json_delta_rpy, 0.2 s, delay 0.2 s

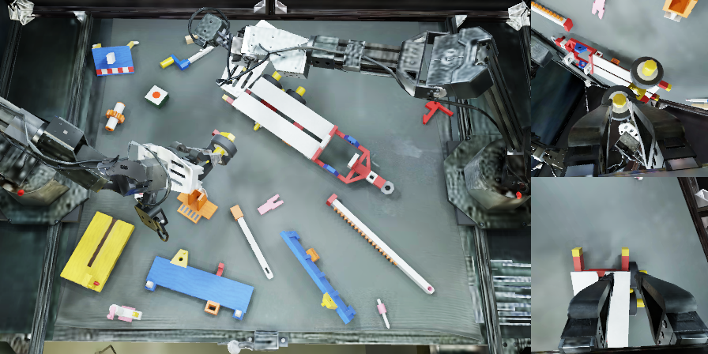R 211 40 100, 36 7 -93, 79 -55 27, 24. L -6 103 159, 38 -68 -63, 50 73 -47, 17. Camera -362 5 993, 35 0 -93, 1 -100 0

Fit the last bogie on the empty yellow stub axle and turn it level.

{"right": {"position": {"x": 0.8, "y": 0.5, "z": -4.9}, "rotation": {"roll": 0.1, "pitch": -0.1, "yaw": 0.0}}, "left": {"grip": 0.00}}
